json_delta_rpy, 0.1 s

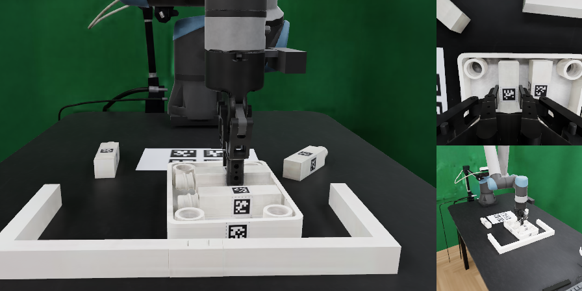R 495 11 47, 0 1 -100, 100 0 0, 28. Camera 1030 -74 232, -96 12 -27, 12 99 1

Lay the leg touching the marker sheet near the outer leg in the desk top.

{"arm": {"position": {"x": -0.1, "y": 0.2, "z": -2.1}, "rotation": {"roll": -0.1, "pitch": -0.1, "yaw": -0.1}, "grip": 0.05}}
